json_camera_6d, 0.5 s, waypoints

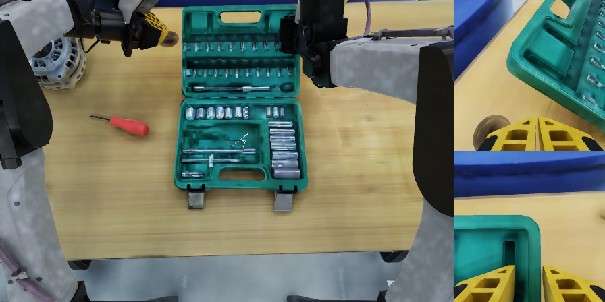R 147 -258 639, -1 -54 84, 100 0 1, 19. L -136 -256 649, 81 -13 57, 40 84 -37, 0. Camera 578, -1 -40 -92
{"right": {"position": [0.147, -0.258, 0.639], "rotation": [0.011, -0.840, -0.543, 1.000, 0.005, 0.012], "gripper": 0.019}, "left": {"position": [-0.136, -0.256, 0.649], "rotation": [0.432, -0.526, -0.732, 0.399, 0.840, -0.368], "gripper": 0.000}}

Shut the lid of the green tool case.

{"right": {"position": [0.148, -0.250, 0.574], "rotation": [-0.019, -0.644, -0.765, 1.000, 0.000, -0.025], "gripper": 0.000}, "left": {"position": [-0.137, -0.251, 0.651], "rotation": [0.418, -0.537, -0.733, 0.396, 0.834, -0.385], "gripper": 0.001}}
